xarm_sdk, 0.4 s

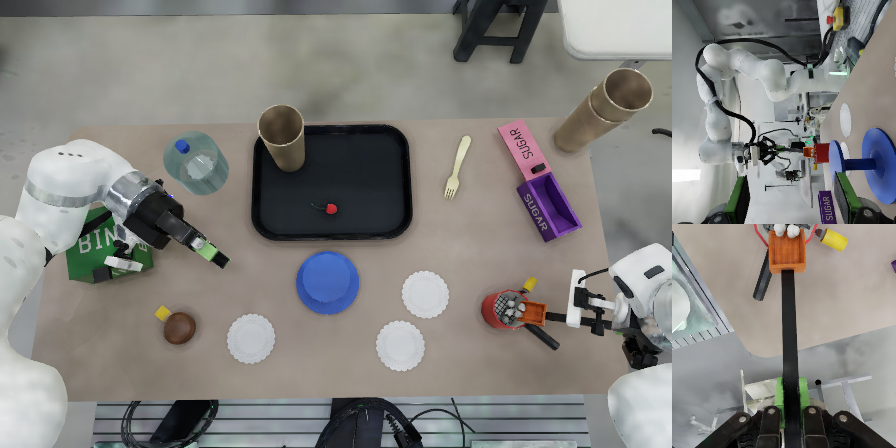R 316 -467 203, -6 -26 -96, 96 -28 2, 14. L 436 191 163, -59 -81 0, 0 0 -100, 75. Camera 314 -17 875, 25 1 -97, -1 -100 -1
right.set_servo_cartesian([315.9, -466.9, 203.0, 179.0, 15.5, 73.6])
right.set_gripper_position(139)
left.set_servo_cartesian([435.8, 190.7, 162.8, -90.2, -0.3, 144.0])
left.set_gripper_position(736)

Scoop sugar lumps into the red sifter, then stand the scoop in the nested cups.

right.set_servo_cartesian([320.2, -454.7, 215.9, 178.9, 21.3, 73.5])
right.set_gripper_position(0)
left.set_servo_cartesian([435.7, 190.7, 162.8, -90.2, -0.2, 144.0])
left.set_gripper_position(731)
